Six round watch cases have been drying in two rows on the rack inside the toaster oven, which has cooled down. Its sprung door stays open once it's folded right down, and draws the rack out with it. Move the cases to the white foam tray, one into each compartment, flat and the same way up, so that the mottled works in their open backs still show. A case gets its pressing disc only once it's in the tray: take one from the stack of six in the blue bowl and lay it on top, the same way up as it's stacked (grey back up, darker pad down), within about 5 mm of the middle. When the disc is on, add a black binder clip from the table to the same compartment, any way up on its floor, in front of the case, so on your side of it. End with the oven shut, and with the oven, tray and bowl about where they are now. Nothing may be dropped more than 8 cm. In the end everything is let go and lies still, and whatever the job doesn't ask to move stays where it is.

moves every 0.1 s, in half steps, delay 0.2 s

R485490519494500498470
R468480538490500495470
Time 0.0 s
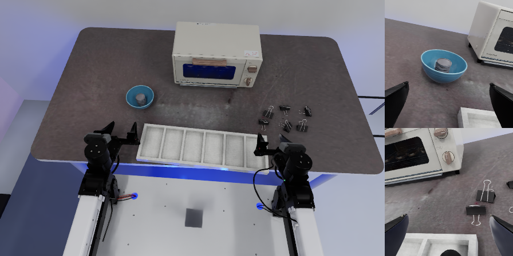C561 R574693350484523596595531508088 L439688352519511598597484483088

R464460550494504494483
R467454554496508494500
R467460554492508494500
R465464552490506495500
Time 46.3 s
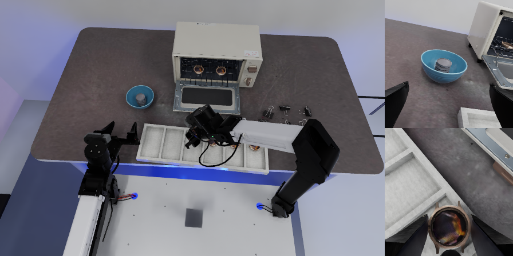C561 R504708355458581541571501570045 L439688352519511598597484483088

R494500496
R496500496
R496500496
R496500496
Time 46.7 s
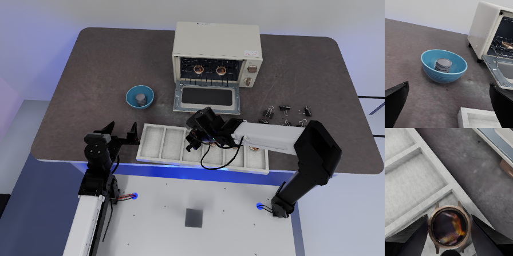C561 R504708355457580541570501571045 L439688352519511598597484483088

R496500498
hold
hold
hold
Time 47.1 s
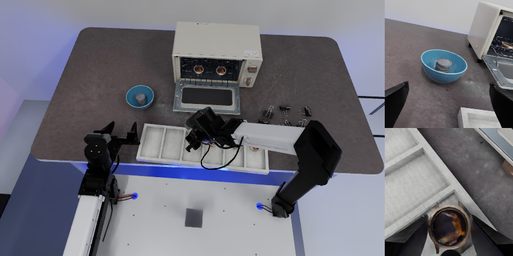C561 R504708355456580540570502572045 L439688352519511598597484483088

hold
R498524502
R496548502
R498552502
R498538502
R496516504
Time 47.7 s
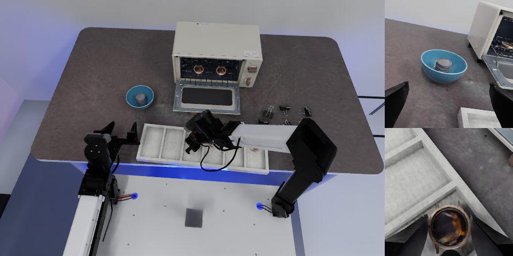C561 R503715354456581540569502572045 L439688352519511598597484483088

R500508502
R500502502500500500514
R502502500500500498508
R502480500500500498510
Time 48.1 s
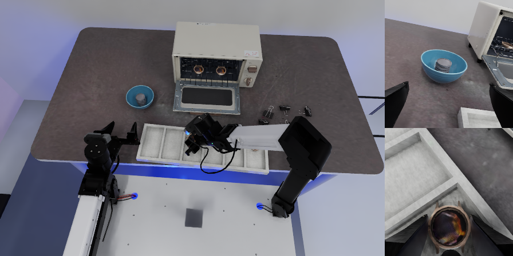C561 R503717355455580540569502572048 L439688352519511598597484483088

R502458500
R502440498
R504438496
R504464494
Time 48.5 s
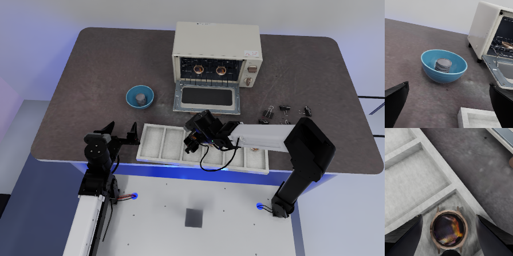C561 R502709356455579541569502572058 L439688352519511598597484483088

R506492496
R506506496
R504504498
R504504498
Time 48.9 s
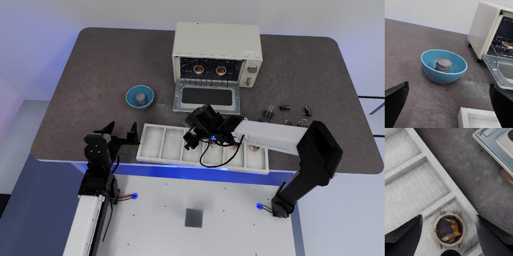C561 R502704355455580540569502572058 L439688352519511598597484483088

R504504498
hold
hold
hold
hold
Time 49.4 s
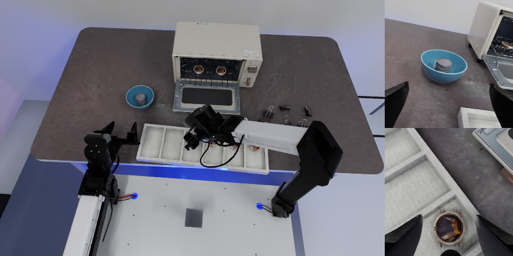C561 R503705355455580540569502572058 L439688352519511598597484483088

hold
R504494534504510502500
R516478617518538509500
R549454720537576516500
R596434783551602523500
R576452686537570516500
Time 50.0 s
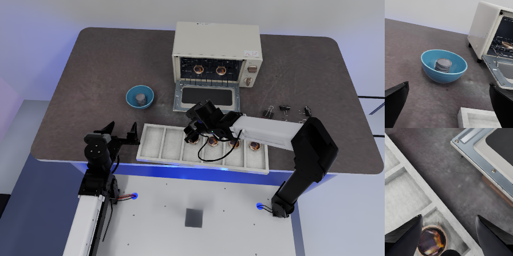C561 R507702374464574556583498555058 L439688352519511598597484483088

R601452667537568516500
R614454662539568518500
R627458644537566516500
R563474565520534509500
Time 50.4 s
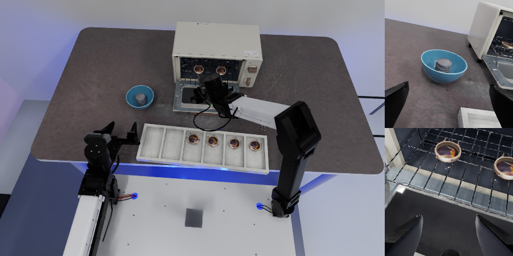C561 R527694413494553584600499508058 L439688352519511598597484483088

R507486516506508506500
R496494504
hold
hold
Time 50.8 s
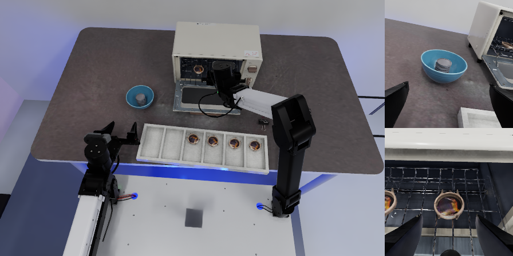C561 R535690421505546589600503493058 L439688352519511598597484483088

hold
R501514520
R502528536
R504534544
R502526544
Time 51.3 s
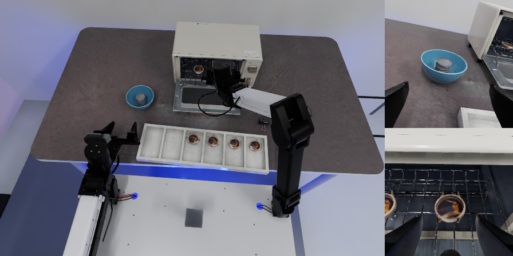C561 R536693424505547588600503492058 L439688352519511598597484483088

R500516540
R500514534
R499508520502498500474
R496502508502498500474
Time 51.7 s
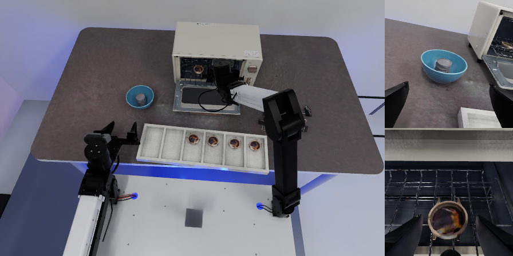C561 R536698431506547588600504492058 L439688352519511598597484483088

R494504502500496500486
R494504500500496500488
R494502500500496500488
R496504500500498500488
